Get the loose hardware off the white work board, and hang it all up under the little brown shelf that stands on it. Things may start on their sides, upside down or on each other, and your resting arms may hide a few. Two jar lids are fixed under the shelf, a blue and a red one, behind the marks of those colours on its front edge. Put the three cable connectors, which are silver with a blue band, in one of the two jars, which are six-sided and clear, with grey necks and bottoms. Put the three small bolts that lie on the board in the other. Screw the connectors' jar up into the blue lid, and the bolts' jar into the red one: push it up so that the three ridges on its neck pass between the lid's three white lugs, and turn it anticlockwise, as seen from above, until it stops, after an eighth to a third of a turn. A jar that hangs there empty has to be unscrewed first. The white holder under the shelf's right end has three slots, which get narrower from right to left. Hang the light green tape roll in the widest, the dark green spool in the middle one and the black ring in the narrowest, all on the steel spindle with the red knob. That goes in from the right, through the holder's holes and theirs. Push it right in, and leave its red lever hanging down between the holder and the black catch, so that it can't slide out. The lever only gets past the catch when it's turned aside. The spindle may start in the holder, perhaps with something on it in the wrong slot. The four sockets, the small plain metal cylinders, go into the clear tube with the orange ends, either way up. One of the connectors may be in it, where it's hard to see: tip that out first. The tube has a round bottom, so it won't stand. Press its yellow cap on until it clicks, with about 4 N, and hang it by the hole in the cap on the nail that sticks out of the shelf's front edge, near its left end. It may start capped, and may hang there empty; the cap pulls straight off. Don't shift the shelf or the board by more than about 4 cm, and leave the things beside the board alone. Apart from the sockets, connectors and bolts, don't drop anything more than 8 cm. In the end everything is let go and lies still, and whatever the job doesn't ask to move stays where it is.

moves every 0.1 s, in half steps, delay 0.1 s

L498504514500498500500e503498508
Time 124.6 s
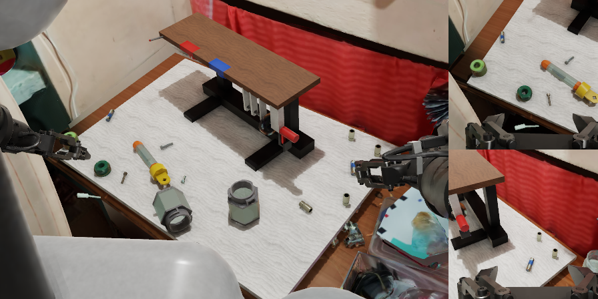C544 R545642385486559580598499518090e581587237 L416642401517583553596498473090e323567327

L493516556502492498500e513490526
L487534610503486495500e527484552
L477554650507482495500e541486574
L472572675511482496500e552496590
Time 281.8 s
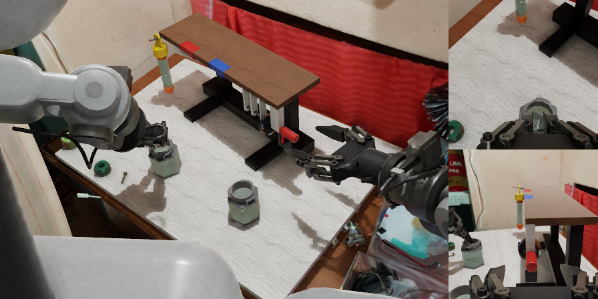C544 R515644401439525575577500563072e592591263 L451661422507582557599499488016e360567370

L502472500
L502444500
L503454504e491496493
L502484502e496510501
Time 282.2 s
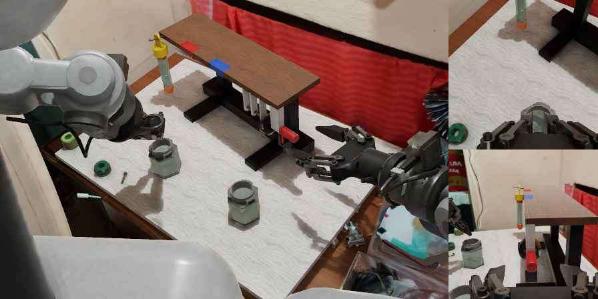C544 R515644401439525575577500563072e592591263 L451653423507582557599499488017e359565369

L501504496
hold
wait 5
L474508490496500501500
L446518481490500502500
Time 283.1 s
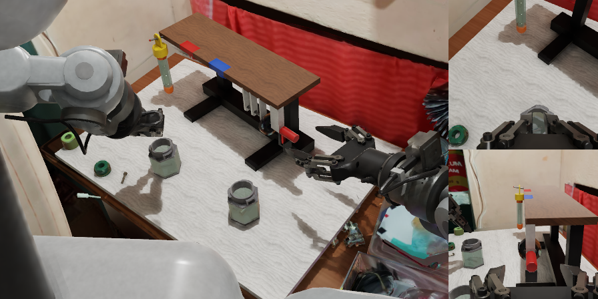C544 R515644401439525575577500563072e592591263 L449655422508582556599499488017e356567368

L442518480490500502500
L448526481490500502500
L452532480488500502500
L454534482490500502500
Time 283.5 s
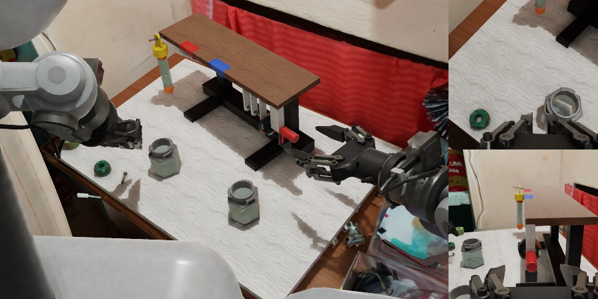C544 R515644401439525575577500563072e592591263 L439659418507586550599499488017e349569363

L474522488494500501500e475526486
L480522491494500501500e480526491
L484522493494502499500
L481520493
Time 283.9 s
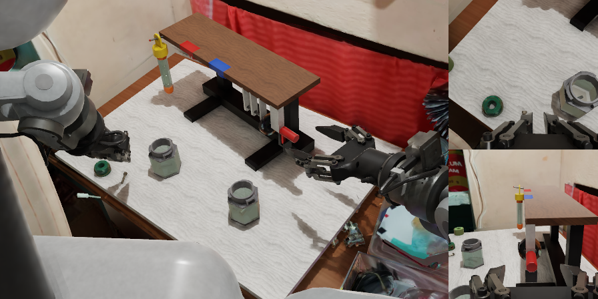C544 R515644401439525575577500563072e592591263 L433664415507589546599499487017e344573360

L481518495496498501500
L487516494
L489514496496500501500
L489512498
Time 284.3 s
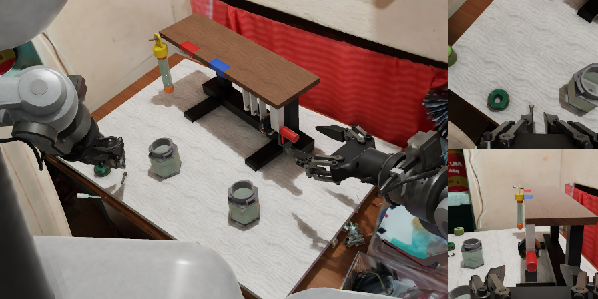C544 R515644401439525575577500563072e592591263 L430667414506590544599499487017e342575359

L489510498e491516495
L491510497e491518495
L493510497496500501500
L493506497
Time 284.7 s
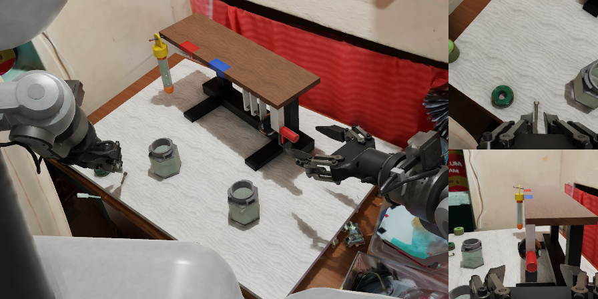C544 R515644401439525575577500563072e592591263 L429669414506590543599500487017e340576358

L496504501
hold
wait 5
L499508504
L499516506
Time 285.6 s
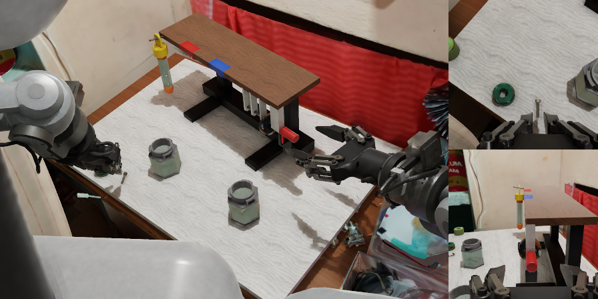C544 R515644401439525575577500563072e592591263 L428670414506590542599500487017e340577358

L499520506500502500500
L501520508
L501520506
L501520506
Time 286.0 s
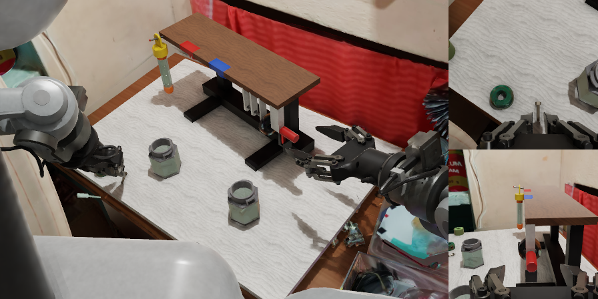C544 R515644401439525575577500563072e592591263 L429674416506590542599500486017e341578359

L499520508500502500500
L499520508
L499512504
hold
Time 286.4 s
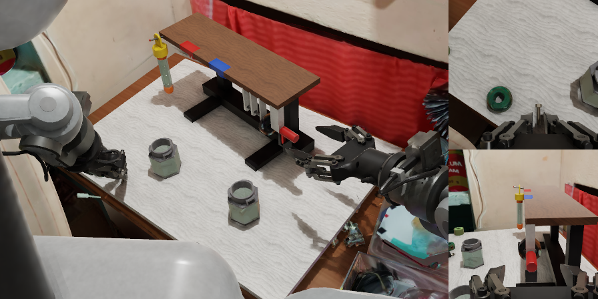C544 R515644401439525575577500563072e592591263 L429677417507590542599500485017e342580360

L500500500498500500493
L500500500498500500493
L498500500500500500490
L498500498500500500492
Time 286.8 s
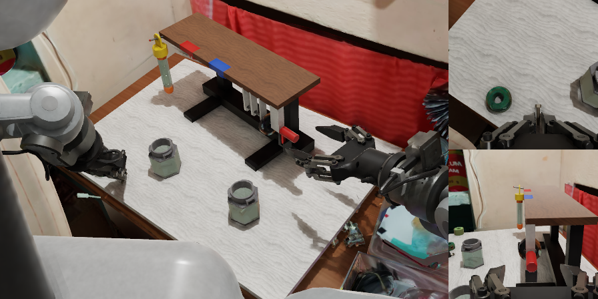C544 R515644401439525575577500563072e592591263 L429677417507591542599500485008e342580360

L500500498500500500495
hold
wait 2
L500456498
L500412498
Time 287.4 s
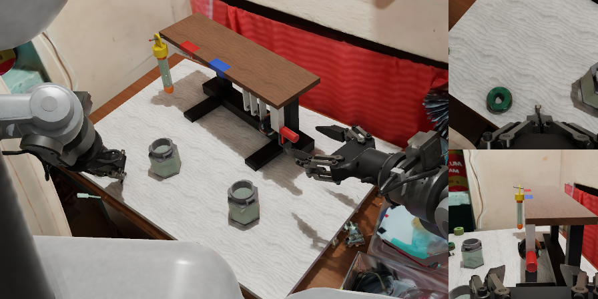C544 R515644401439525575577500563072e592591263 L428676416506591540599500485003e342578359

L504382510
L503384506
L503430506
L503474506
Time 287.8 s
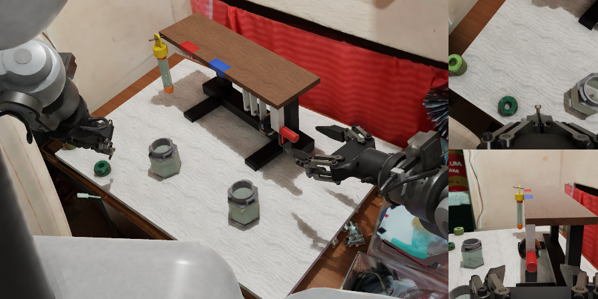C544 R515644401439525575577500563072e592591263 L429655417507590542599500485003e340572356

hold
hold
L526502510506508499498e512496510
L584506528519524495498e541490536
L633508530527538493498e564486552
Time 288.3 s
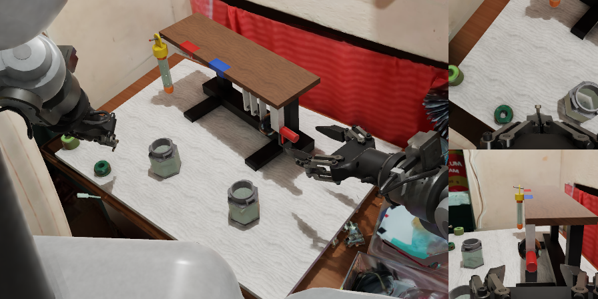C544 R515644401439525575577500563072e592591263 L437655420512587548597499477003e343570358

L614510513521534494498e556490543
L553506503510516496498e526496520
L508504501
hold
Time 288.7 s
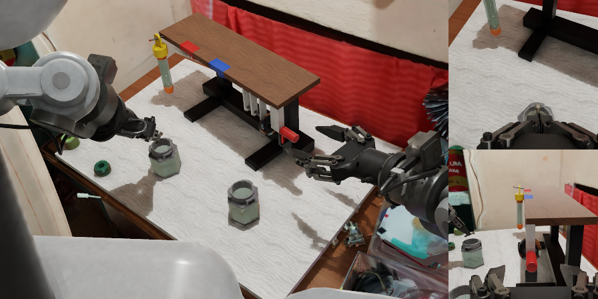C544 R515644401439525575577500563072e592591263 L451656422522582554593499463003e350569364

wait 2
L500510500
L500518500
L498524498
L500524500
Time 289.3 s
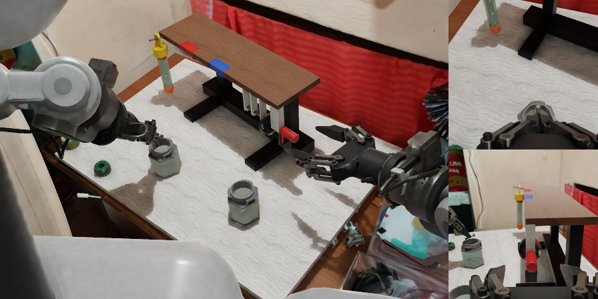C544 R515644401439525575577500563072e592591263 L451659422522581554593499463003e350570365

L500514500498500500514
L500504502498498500511
L501498504500498500508
L501496504
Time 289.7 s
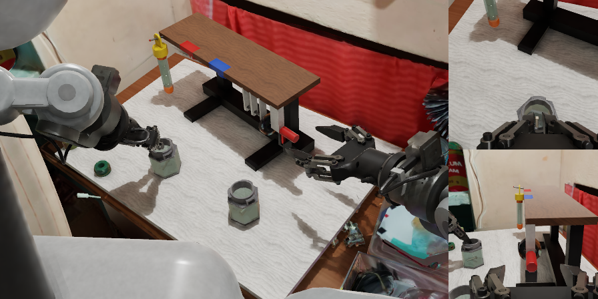C544 R515644401439525575577500563072e592591263 L451662422522582553593499463013e351570365

L500468502
L500442502
L503450506
L503480504
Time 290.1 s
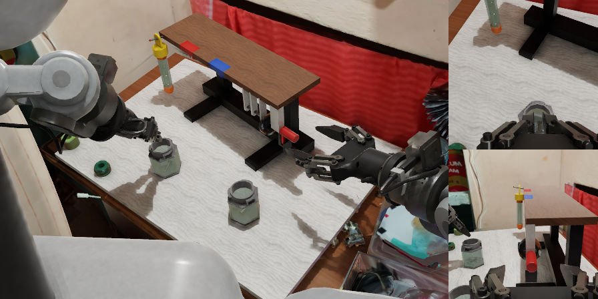C544 R515644401439525575577500563072e592591263 L451654422522582553593499464013e350568364

hold
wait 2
L499500504502500498500e498502498
L499504518505498493500e491508495
L496510533508496486500e482516491
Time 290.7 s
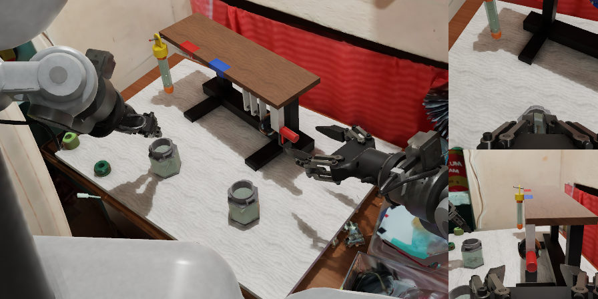C544 R515644401439525575577500563072e592591263 L451654424524580555593497464013e348569363

L492518546510496478500e473524484
L484520558514496473500e464530478
L476520561518496473500e461536474
L471518558522500472500e458538469
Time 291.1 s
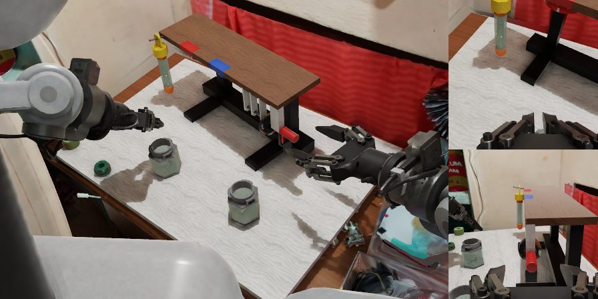C544 R515644401439525575577500563072e592591263 L450656435537567564592484464013e342574359

L467520544526506473500e455538463
L462520529526512475500e454538457
L462522505526518477500e455538453
L461522484527522481500e457534451
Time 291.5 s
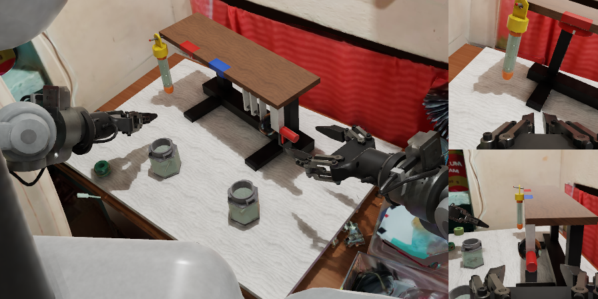C544 R515644401439525575577500563072e592591263 L445657441556543571583475450013e333581351

L462530458524526488500e461532450
L467532439523530490500e465528451
L473536424519530493500e470524454
L474538419516528497500e474518458
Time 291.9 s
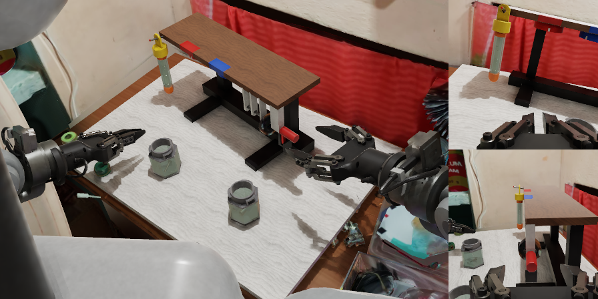C544 R515644401439525575577500563072e592591263 L441660431572527564569479431013e327587342

L478532423512526498500e480514465
L481526438508518499500e485508474
L488518464504510499500e491504485
L495510485e497502494
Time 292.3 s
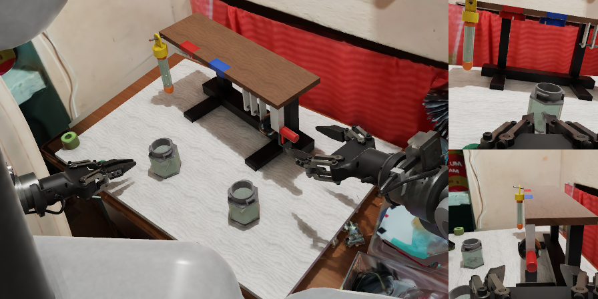C544 R515644401439525575577500563072e592591263 L437666415583520552556484419013e323589335

L496504499
L498502500
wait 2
L512506510507510507500e509500519
L538516522523528516500e532502557
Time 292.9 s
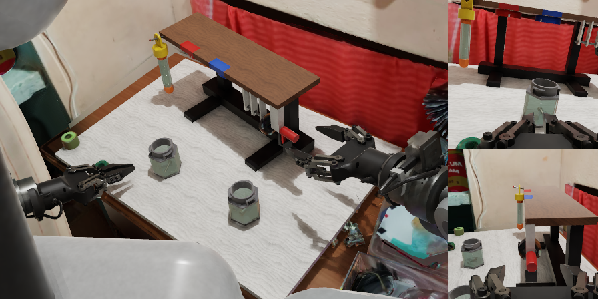C544 R515644401439525575577500563072e592591263 L438667415584521550553486416013e324590337

L545516527525532516500e538504567
L520512521512516508500e522504535
L498506511
L496502503
